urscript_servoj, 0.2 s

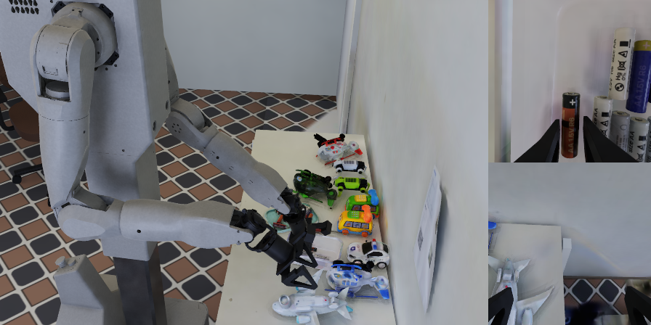R joints 6 -9 1 98 -1 -39 0, 599 -274 281, 80 -5 -59, 3 -99 13, 90. L joints 14 2 -23 -50 23 41 -23, 577 110 16, 35 11 -93, -6 -99 -14, 19. Torso joints -36. Base. Camera 593 -1277 1303, -14 81 -56, 99 17 0
servoj([0.1030, -0.1505, 0.0179, 1.7129, -0.0096, -0.6794, -0.0003]) # right
rq_move(1) # right
servoj([0.2486, 0.0275, -0.4094, -0.8667, 0.4034, 0.7185, -0.3999]) # left
rq_move(201) # left
set_torso([-0.036])
set_base([0.000, 0.000, 0.0000])

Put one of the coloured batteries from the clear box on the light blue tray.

rq_move(2) # right
servoj([0.2495, 0.0274, -0.4043, -0.8642, 0.4034, 0.7173, -0.3985]) # left
rq_move(199) # left
set_base([0.000, 0.000, 0.0006])
